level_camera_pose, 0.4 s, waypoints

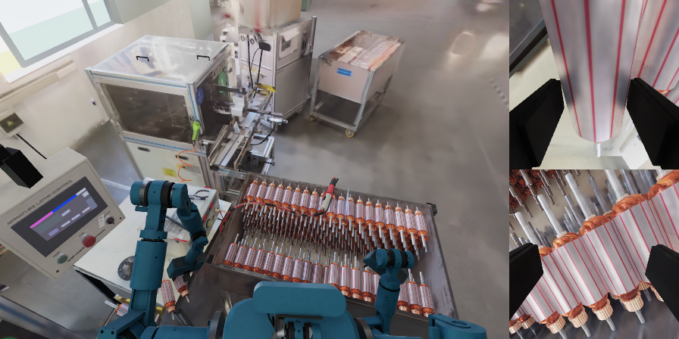R 496 1130 479, 1 96 27, 71 19 -68, 72. L -361 1160 479, -47 88 -6, -76 -44 -48, 45. Camera 1202, -1 71 70, 100 2 0
R624782370501596527571519432072 L410790370453588494424456452045

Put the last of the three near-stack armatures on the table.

L410790370453588494424456452056
